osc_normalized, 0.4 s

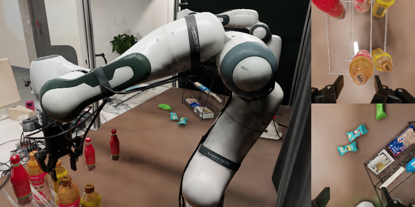R 499 -444 443, -17 -5 -98, 6 -100 4, 88. L 382 720 312, 0 0 -100, -14 -99 0, 60. Camera -169 1082 762, 49 -80 -35, -85 -53 0

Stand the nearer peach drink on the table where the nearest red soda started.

[0.000, 0.000, 0.000, 0.000, 0.000, 0.000, -1.00, -0.004, -0.006, -0.083, 0.004, 0.000, -0.004, -0.25]
